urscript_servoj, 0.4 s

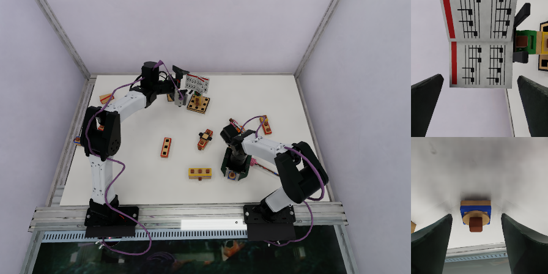R joints 31 89 44 -46 -1 49, 162 -174 17, -1 2 -100, -31 -95 -1, 57. L joints -19 123 93 6 46 92, 540 21 177, 36 -89 -28, -36 14 -92, 87. Camera -154 -36 928, 48 -3 -88, -2 -100 2
servoj([0.5368, 1.5467, 0.7742, -0.8021, -0.0252, 0.8580]) # right
rq_move(88) # right
servoj([-0.3335, 2.1554, 1.6233, 0.1045, 0.8076, 1.6033]) # left
rq_move(2) # left

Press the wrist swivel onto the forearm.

servoj([0.5388, 1.5534, 0.7806, -0.8068, -0.0175, 0.8515]) # right
rq_move(209) # right
servoj([-0.3266, 2.1369, 1.6083, 0.0959, 0.8086, 1.6071]) # left
rq_move(0) # left
